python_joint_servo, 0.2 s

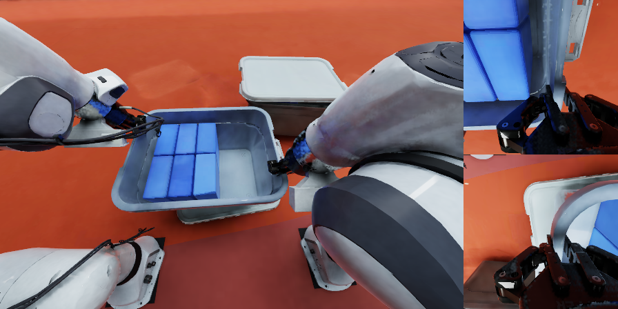R joints 11 -60 34 -156 25 107 23, 217 -151 311, 16 0 -99, -1 100 0, 23. L joints -5 -40 -3 -156 0 135 -10, 407 331 311, 33 0 -94, 0 100 0, 23. Camera 67 22 694, 50 -5 -86, -6 -100 2
right.servo_j([0.193, -1.049, 0.589, -2.717, 0.428, 1.873, 0.402])
right.gripper.move(0.023)
left.servo_j([-0.095, -0.706, -0.048, -2.728, 0.002, 2.360, -0.178])
left.gripper.move(0.023)

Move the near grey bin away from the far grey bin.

right.servo_j([0.156, -0.947, 0.655, -2.639, 0.442, 1.916, 0.433])
right.gripper.move(0.000)
left.servo_j([-0.060, -0.684, 0.007, -2.716, 0.028, 2.381, -0.115])
left.gripper.move(0.000)
